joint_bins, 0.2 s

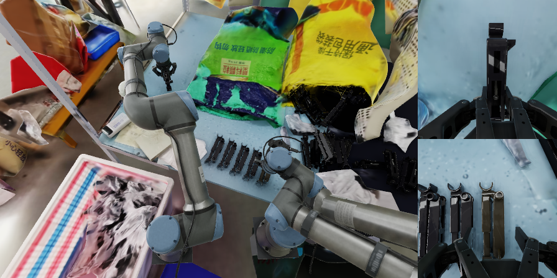R joints -42 -44 -159 -60 72 72, 279 -220 61, 30 -13 -95, -44 -90 -1, 71. L joints -78 -149 -37 -85 91 1, 860 266 75, -1 0 -100, 18 -98 0, 29. Camera -120 48 1013, 51 -1 -86, -4 -100 -2

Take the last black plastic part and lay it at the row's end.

128 128 128 128 128 128 205 125 133 124 123 129 137 0
